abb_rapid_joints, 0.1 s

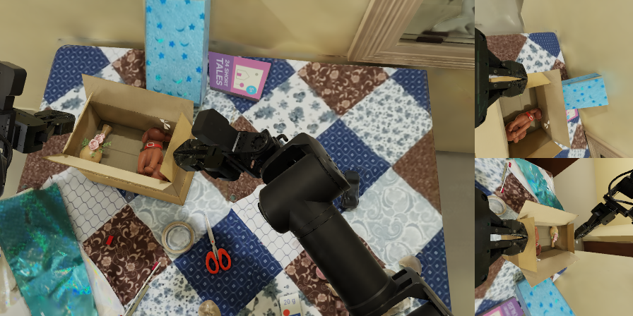R joints -26 -7 41 -89 7 39 46, 457 137 244, 19 76 -62, 97 -25 -1, 0. L joints -10 30 5 -103 -6 65 -45, 518 383 249, 58 -20 -79, -34 -94 -1, 0. Camera 175 -10 1011, 35 3 -94, 9 -100 0
T_ROB_R: MoveAbsJ [-25.6,-7.5,41.0,-88.7,6.9,38.8,45.9], vmax, fine, tool0;
T_ROB_R: g_MoveTo 0.0;
T_ROB_L: MoveAbsJ [-9.9,29.9,5.5,-102.7,-6.1,65.2,-44.7], vmax, fine, tool0;
T_ROB_L: g_MoveTo 0.0;

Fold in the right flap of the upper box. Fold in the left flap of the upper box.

T_ROB_R: MoveAbsJ [-28.0,-2.9,42.7,-80.6,7.4,35.3,43.8], vmax, fine, tool0;
T_ROB_L: MoveAbsJ [-8.3,27.1,4.5,-103.2,-6.7,64.4,-42.5], vmax, fine, tool0;
